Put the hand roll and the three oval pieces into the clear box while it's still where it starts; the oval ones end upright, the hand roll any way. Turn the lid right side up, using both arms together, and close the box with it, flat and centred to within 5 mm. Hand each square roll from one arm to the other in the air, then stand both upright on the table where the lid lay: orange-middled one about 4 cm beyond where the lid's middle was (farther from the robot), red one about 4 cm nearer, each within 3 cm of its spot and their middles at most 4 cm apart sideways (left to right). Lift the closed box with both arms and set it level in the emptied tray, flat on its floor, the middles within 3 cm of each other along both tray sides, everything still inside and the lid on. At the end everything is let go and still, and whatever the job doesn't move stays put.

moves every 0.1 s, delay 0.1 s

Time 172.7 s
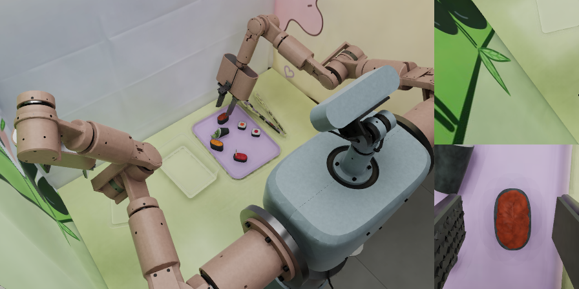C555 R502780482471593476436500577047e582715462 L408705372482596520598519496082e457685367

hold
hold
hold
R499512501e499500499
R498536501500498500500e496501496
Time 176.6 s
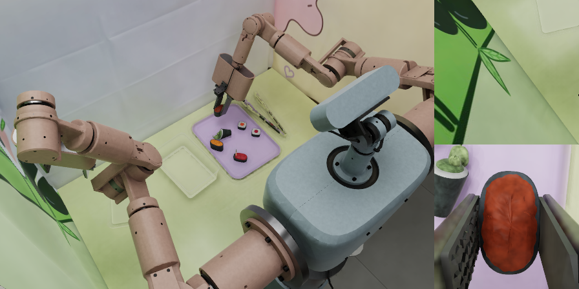C555 R494776474471593476435500576028e577711460 L408705372482596520598519496082e457685367

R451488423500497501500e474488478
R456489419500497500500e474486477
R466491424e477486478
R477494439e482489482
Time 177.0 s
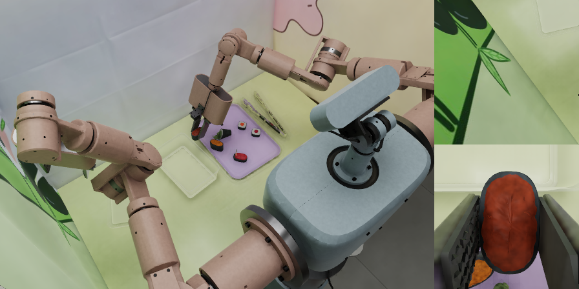C555 R476772442472592474434501575028e569708452 L408705372482596520598519496082e457685367

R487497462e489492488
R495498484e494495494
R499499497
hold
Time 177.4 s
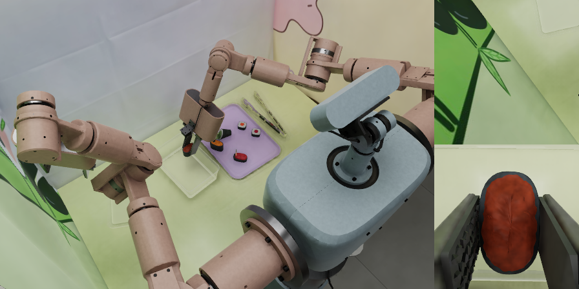C555 R473771432472592474433500574028e566707448 L408705372482596520598519496082e457685367

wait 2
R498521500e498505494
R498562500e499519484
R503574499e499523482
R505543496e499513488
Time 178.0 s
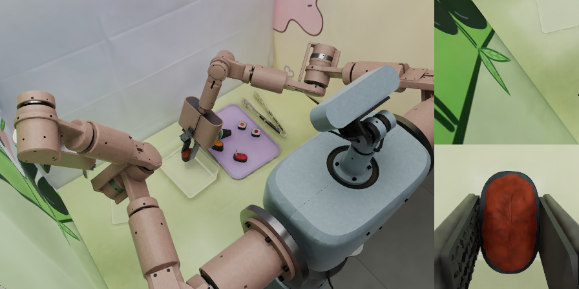C555 R473791434472593475433500574028e566710446 L408705372482596520598519496082e457685367

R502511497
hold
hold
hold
